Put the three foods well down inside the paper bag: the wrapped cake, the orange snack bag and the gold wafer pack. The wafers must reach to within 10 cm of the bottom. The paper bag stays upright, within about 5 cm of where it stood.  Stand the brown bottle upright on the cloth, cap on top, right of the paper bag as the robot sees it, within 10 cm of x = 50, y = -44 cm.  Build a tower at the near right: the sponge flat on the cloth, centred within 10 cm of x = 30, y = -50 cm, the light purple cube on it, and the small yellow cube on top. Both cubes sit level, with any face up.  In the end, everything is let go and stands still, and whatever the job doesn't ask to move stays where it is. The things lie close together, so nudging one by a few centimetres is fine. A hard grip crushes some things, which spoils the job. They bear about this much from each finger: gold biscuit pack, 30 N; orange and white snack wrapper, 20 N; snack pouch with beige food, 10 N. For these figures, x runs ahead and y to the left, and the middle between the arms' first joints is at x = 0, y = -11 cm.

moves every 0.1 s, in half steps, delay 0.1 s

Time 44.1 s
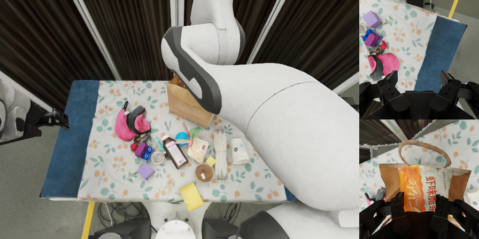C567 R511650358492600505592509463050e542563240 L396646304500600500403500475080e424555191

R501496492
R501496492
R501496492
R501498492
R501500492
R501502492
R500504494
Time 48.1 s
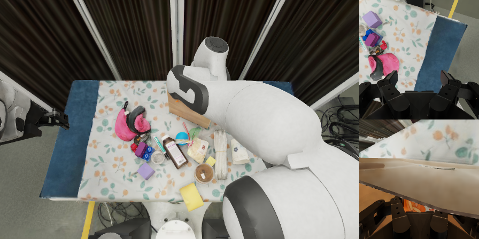C567 R505687357478597505591522465050e540571251 L396646304500600500403500475080e424555191

R495526513
R495520513
R495516511
R495514511
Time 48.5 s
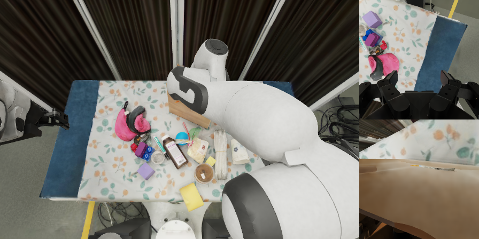C567 R505688357478597506591523465050e540571252 L396646304500600500403500475080e424555191

R495514511
R495514511
R495514511
R495510511
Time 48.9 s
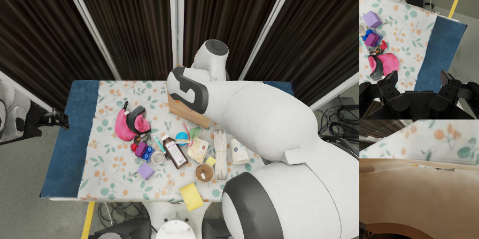C567 R505689357477597506591523465050e540572252 L396646304500600500403500475080e424555191

R495504511
R495500511
R497496507
R498496504
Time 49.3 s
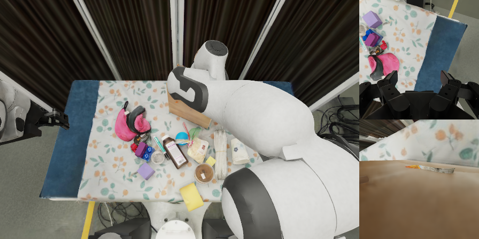C567 R504691358477597506591524466050e541573254 L396646304500600500403500475080e424555191

hold
R500498496
R500500494
R500500494
R500500494
R500500494
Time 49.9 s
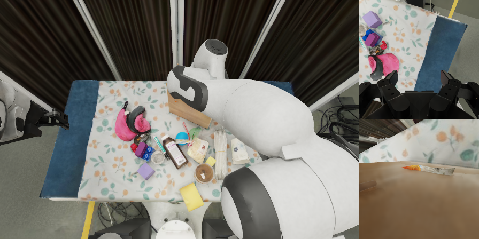C567 R504690359476597506591524466050e540573254 L396646304500600500403500475080e424555191

R502500496
hold
hold
R501498498500500500518
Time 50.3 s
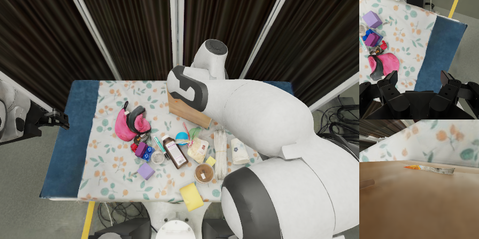C567 R504690359476597505591524466050e540573254 L396646304500600500403500475080e424555191

R501498498500500500518
R501498498500500500517
R501498498500500500505
hold
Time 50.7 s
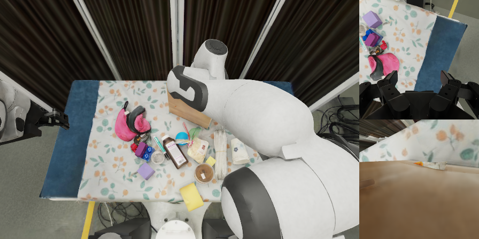C567 R504690359476597505591524466068e540573254 L396646304500600500403500475080e424555191

hold
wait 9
R510462497
R516424498499498497500
R522390498499498493500
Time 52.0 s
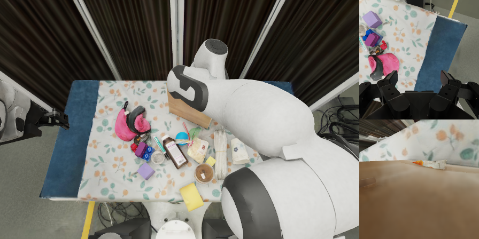C567 R504689358476597505591524466068e541572253 L396646304500600500403500475080e424555191

R526368500499500491500
R527364502501500487500
R529370503500502485500
R526378504499504482500
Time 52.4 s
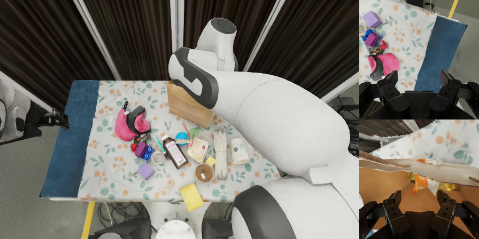C567 R506670358476597504592524467068e543567246 L396646304500600500403500475080e424555191

R526384506499504480500
R517418479499506482500
R509452452500506485500
R504478426500506485500
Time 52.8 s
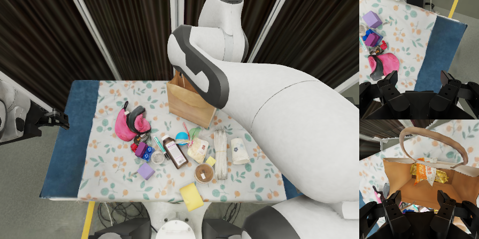C567 R508652356480598503592520467068e544563240 L396646304500600500403500475080e424555191

R501494408500508485500
R502500395500508485500
R504498391502508486500
R505506394504510484500
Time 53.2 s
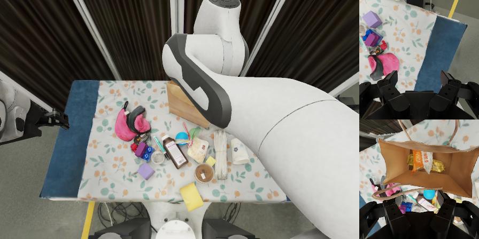C567 R506650344483599500592516464068e545559231 L396646304500600500403500475080e424555191

R504516396504510484500
R504524400506510485500
R503542408506508485500
R504554417508508486500
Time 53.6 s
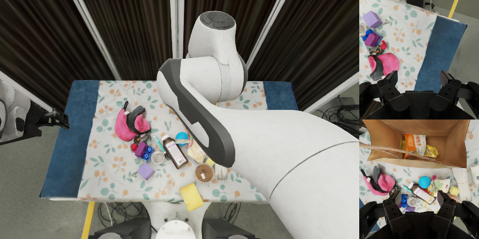C567 R505651329486599499591512461068e546556220 L396646304500600500403500475080e424555191

R504562422508510486500
R505572431508510486500
R504576437505508487500
R504578443505508487500
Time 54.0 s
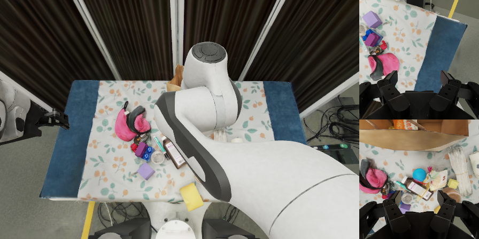C567 R504661317490599498590509458068e547555213 L396646304500600500403500475080e424555191

R504578448507508488500
R503578450507508488500
R501578451507508488500
R499578450507506488500
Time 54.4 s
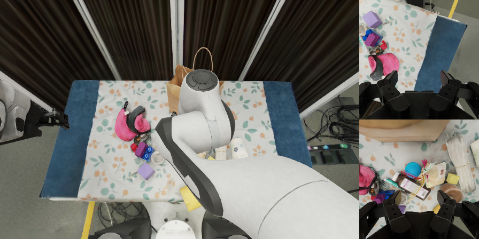C567 R504673308493600498589505455068e546554212 L396646304500600500403500475080e424555191

R496580451507506488500
R497578455506506490500
R495560470506504492500
R494556478506502492500
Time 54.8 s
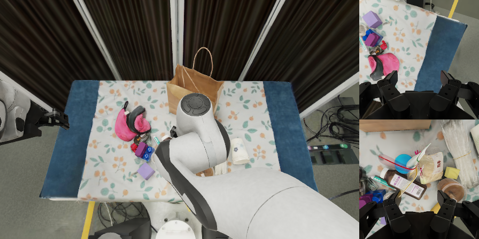C567 R504683299496600498588502452068e546554212 L396646304500600500403500475080e424555191

R493550486505502493500
R491550490507502494500
R490548492506500496500
R490542494504500495500
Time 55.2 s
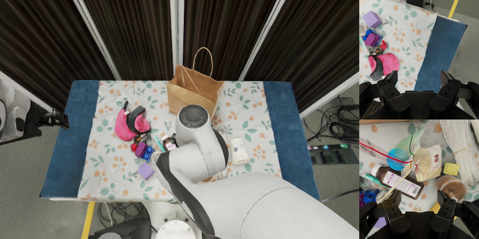C567 R504689295498600498587501451068e545555213 L396646304500600500403500475080e424555191

R491538496504500495500
R490534498504500495500
R489532500506500496500
R487532499506500496500
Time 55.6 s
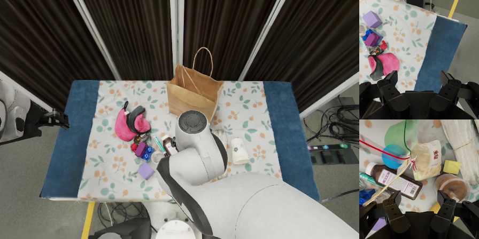C567 R504693293498600498587500451068e544555214 L396646304500600500403500475080e424555191

R488532497506500496500
R489526500506500496500
R490522504504500495500
R489518506
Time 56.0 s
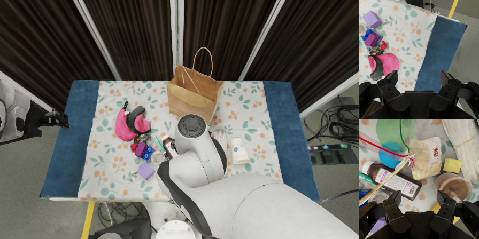C567 R504695292499600498587500450068e544555215 L396646304500600500403500475080e424555191

R488516508
R488516508
R488516508
R488514508
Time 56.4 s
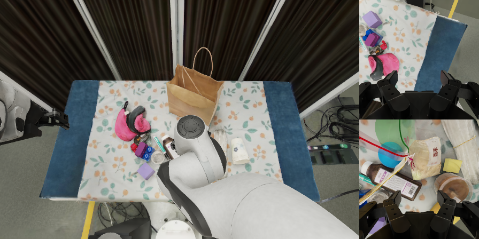C567 R504695292500600499587500450068e544555215 L396646304500600500403500475080e424555191

R491510507
R495506507
R499500508
R500496506
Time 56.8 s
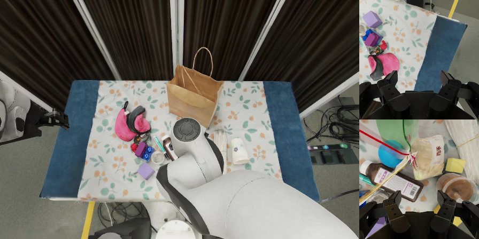C567 R502697292501600500587499450068e543556218 L396646304500600500403500475080e424555191

R500494504
R503496503
R504498500
R505498498
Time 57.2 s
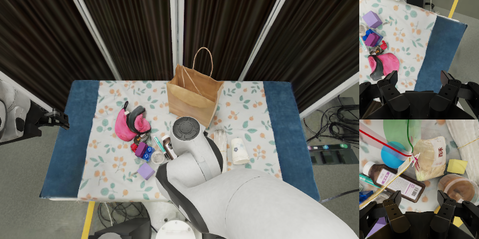C567 R502697293500600500587500450068e543556218 L396646304500600500403500475080e424555191

R505498498
R505498498
R505498498
R505498498
R505498498
R505498498
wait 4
R500498500502498501460
R500498500502498501460
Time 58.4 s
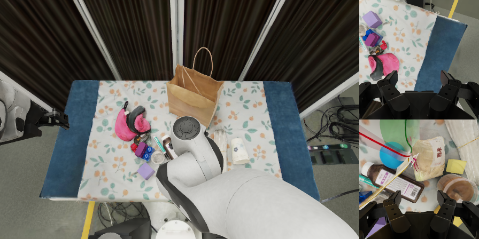C567 R502697293500600500587499450067e543556218 L396646304500600500403500475080e424555191

R500498500502500501460
R500498500502500501460
R500498500502500501464
R500498500502500501475
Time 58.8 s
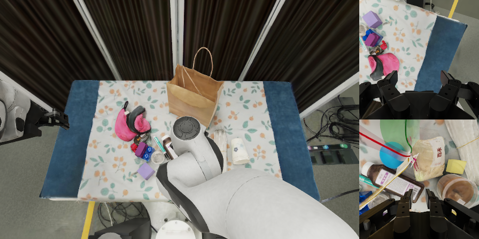C567 R502697293501600500587499450018e543556218 L396646304500600500403500475080e424555191

R500498500502500501490
hold
hold
hold
hold
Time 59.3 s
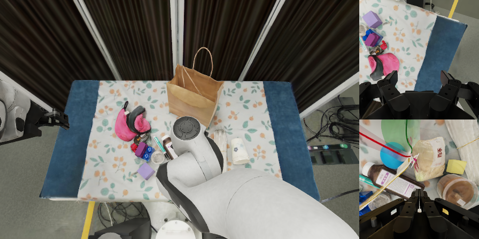C567 R502697293500600500587500450001e543556218 L396646304500600500403500475080e424555191

hold
R502500496
hold
R503520497500496500499
R506538496500492500499
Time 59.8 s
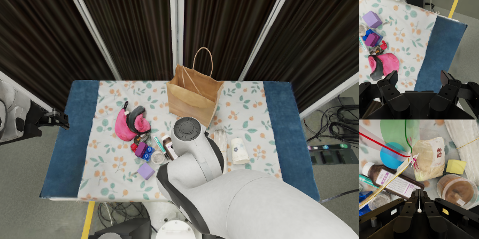C567 R502697293500600501587500450001e543556218 L396646304500600500403500475080e424555191

R506558496498492499499
R503572499497494501499
R498564504
R495552507
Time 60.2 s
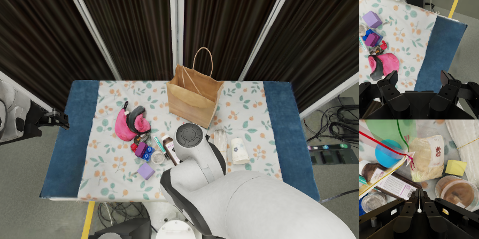C567 R504701291500600502588501453001e542556219 L396646304500600500403500475080e424555191

R500538515
R505526524
R511520531
R516518535
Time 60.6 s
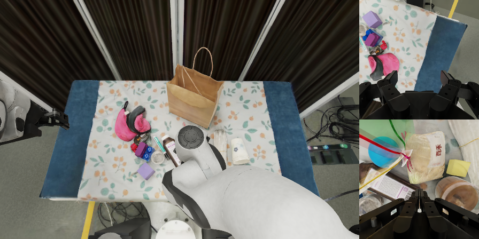C567 R505704291500600502588501453001e542557223 L396646304500600500403500475080e424555191

R517518537
R514520538
R514520538
R513522538
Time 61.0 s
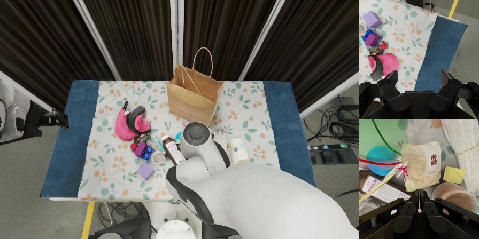C567 R508704294500600502588501453001e542557223 L396646304500600500403500475080e424555191

R513524538
R515524537494498500499
R515524537494498500499
R515524537494498500499
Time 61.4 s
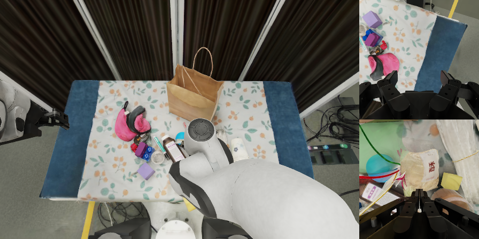C567 R511704297499600503588502453001e543557224 L396646304500600500403500475080e424555191

R506500528493500495499
R497474518494500493499
R498458525495506481499
R503444534499510471499
